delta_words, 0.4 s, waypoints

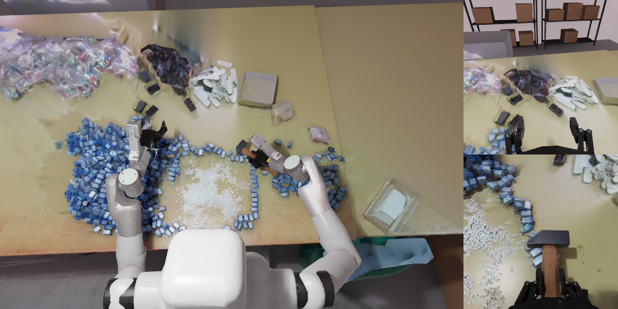R 80 1203 481, -56 68 47, 62 -4 79, 25. L -292 1026 535, 11 26 96, 99 -3 -11, 70. Camera 1291, 0 93 38, 100 0 0

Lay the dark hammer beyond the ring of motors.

R left 70 down 4 away 84 tipaway 1 cw 3 close 24
